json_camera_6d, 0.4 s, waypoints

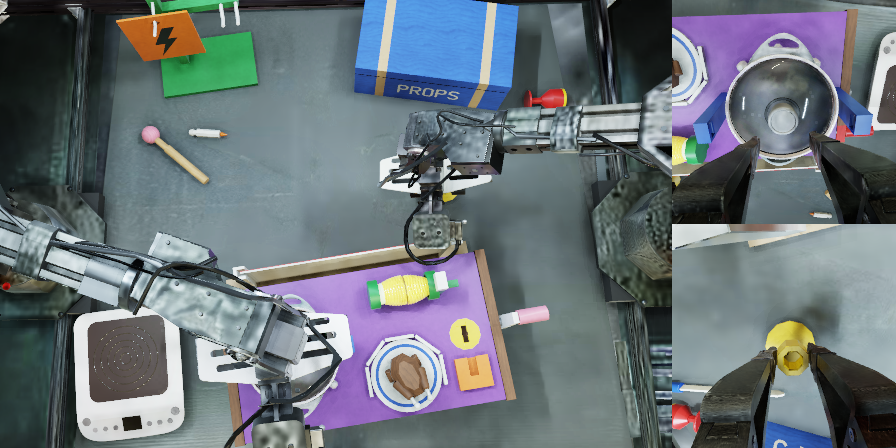R 161 -55 931, 27 26 93, -96 3 27, 23. L -55 145 701, 3 33 95, -99 15 -2, 39. Camera 949, -1 -21 -98
{"right": {"position": [0.161, -0.055, 0.931], "rotation": [-0.041, 0.965, -0.258, -0.962, 0.031, 0.270], "gripper": 0.023}, "left": {"position": [-0.055, 0.145, 0.701], "rotation": [0.153, 0.933, -0.326, -0.988, 0.154, -0.023], "gripper": 0.039}}

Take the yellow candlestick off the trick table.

{"right": {"position": [0.164, -0.056, 0.933], "rotation": [-0.040, 0.965, -0.261, -0.960, 0.035, 0.278], "gripper": 0.000}, "left": {"position": [-0.055, 0.145, 0.701], "rotation": [0.152, 0.933, -0.326, -0.988, 0.153, -0.022], "gripper": 0.040}}
